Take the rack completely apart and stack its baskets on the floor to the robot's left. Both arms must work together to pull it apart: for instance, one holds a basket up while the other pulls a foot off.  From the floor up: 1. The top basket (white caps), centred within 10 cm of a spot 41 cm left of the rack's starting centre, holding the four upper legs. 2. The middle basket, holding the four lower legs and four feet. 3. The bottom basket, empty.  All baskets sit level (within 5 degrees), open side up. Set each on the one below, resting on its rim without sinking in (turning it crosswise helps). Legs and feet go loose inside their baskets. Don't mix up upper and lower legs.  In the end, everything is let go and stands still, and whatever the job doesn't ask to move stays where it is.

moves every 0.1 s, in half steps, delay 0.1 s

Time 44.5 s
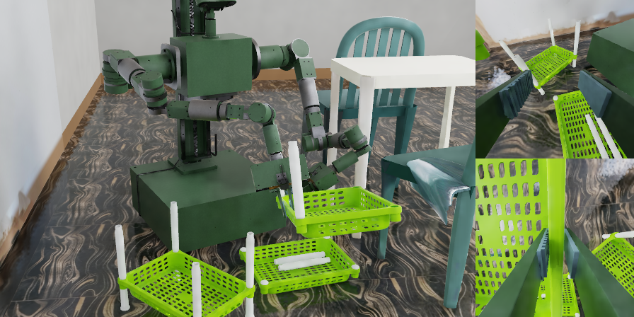C520 R537669598522588459402518488017e440600648 L542683669412544481488517598060e585666761

L487404457486508534500
L485402453490508531500
L479404450493506526500
L476400448490506522500
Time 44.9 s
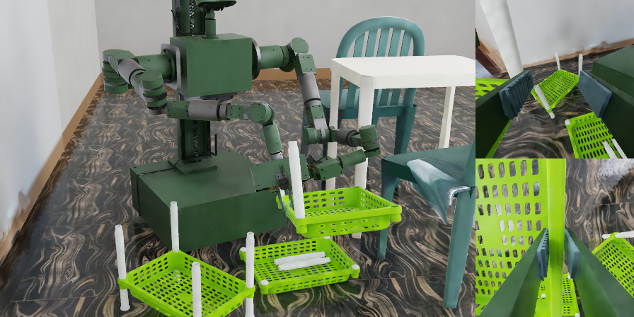C520 R537669598522588459402518488017e440600648 L539663659404522484489522597060e584654750

L475402450489506519500
L473404449492504519500
L485442469497502510500
L495482493
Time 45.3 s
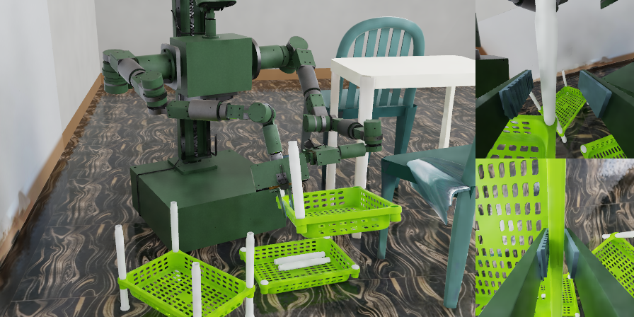C520 R537669598522588459402518488017e440600648 L534645650401508486489526596060e583643740

hold
hold
hold
hold
L484490500500500500485
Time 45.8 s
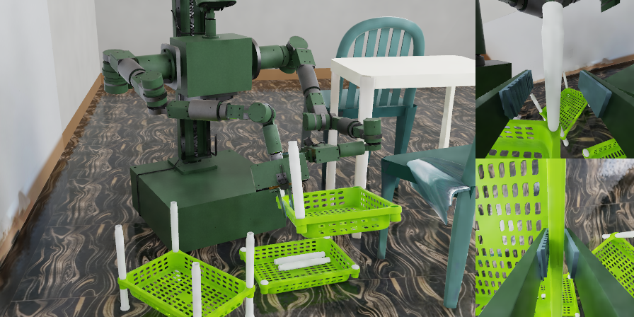C520 R537669598522588459402518488017e440600648 L534645650401508486489526596060e582642740

L468480501497500501485
L463478501497500501494
L463480501
L478488499500500500460
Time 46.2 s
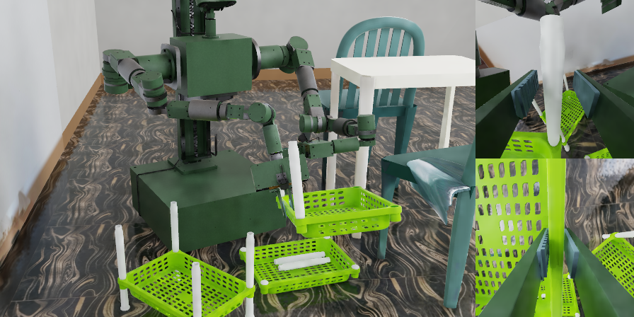C520 R537669598522588459402518488017e440600648 L527641650401508486489526596045e579644740

L493498501500500500460
L499500502500500500471e510502503
L500500500500500500478e510500503
L503502499500500500478
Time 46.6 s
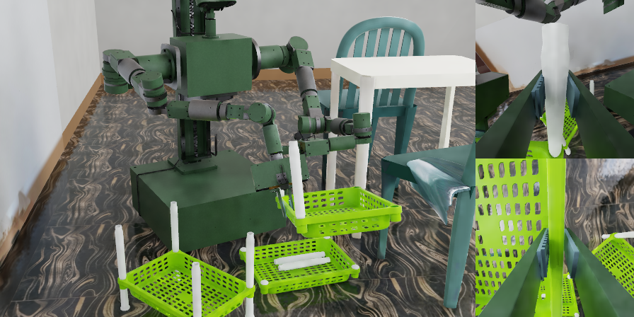C520 R537669598522588459402518488017e441600648 L526640650401508485488527596022e578645740

L502500501500500500478
L497484519487496500490
L493468535471490498490
L493474533476478503490
